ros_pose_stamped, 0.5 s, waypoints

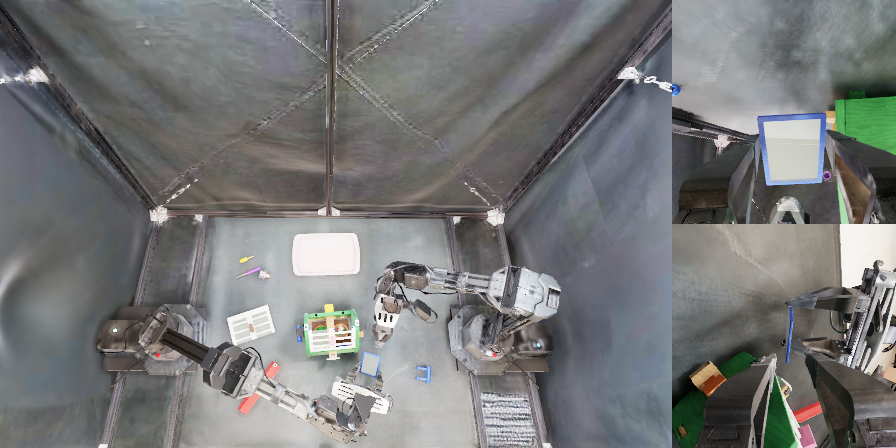R -23 -140 135, -67 9 -74, -71 22 67, 22. L -92 -115 65, 66 -30 -68, 31 94 -12, 49. Camera -208 8 1243, 44 -2 -90, 0 -100 3
right_pose: {position: {x: -0.0235, y: -0.1404, z: 0.1353}, orientation: {x: 0.570, y: -0.739, z: -0.255, w: 0.254}}
right_gripper: {position: 0.0216}
left_pose: {position: {x: -0.0920, y: -0.1151, z: 0.0647}, orientation: {x: 0.122, y: 0.909, z: -0.115, w: 0.381}}
left_gripper: {position: 0.0494}

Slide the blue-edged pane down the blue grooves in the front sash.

right_pose: {position: {x: -0.0254, y: -0.1302, z: 0.1344}, orientation: {x: 0.530, y: -0.760, z: -0.269, w: 0.264}}
right_gripper: {position: 0.0207}
left_pose: {position: {x: -0.0922, y: -0.1155, z: 0.0697}, orientation: {x: 0.120, y: 0.910, z: -0.120, w: 0.379}}
left_gripper: {position: 0.0064}
